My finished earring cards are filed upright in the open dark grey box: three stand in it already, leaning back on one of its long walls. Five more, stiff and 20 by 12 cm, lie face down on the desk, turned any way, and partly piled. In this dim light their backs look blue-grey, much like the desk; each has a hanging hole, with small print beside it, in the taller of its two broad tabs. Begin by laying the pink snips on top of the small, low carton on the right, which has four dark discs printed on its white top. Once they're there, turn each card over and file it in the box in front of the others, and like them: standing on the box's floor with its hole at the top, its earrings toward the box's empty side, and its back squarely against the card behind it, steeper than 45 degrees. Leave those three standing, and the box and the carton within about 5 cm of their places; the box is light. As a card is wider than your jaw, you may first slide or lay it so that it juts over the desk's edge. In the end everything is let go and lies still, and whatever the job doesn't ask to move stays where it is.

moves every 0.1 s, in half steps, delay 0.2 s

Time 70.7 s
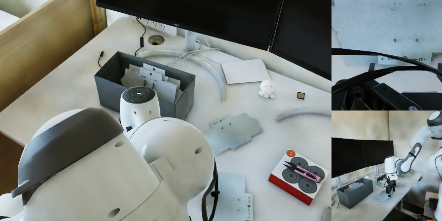C548 R487724383500600498591499460089e488584293

R505504507
R506500505
R506498501
R504498498
R504498496
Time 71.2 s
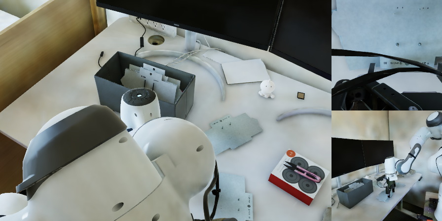C548 R487725384500600500591500459089e489585294

R502498496
R502498496
hold
hold
hold
hold
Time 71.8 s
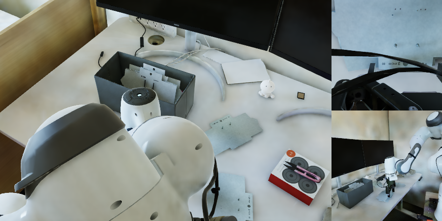C548 R487725384500600500591499459089e488584294

hold
R496500500
R494504497
R494510497
R494514497
R496520500
R496518500
R498518502
R498516504
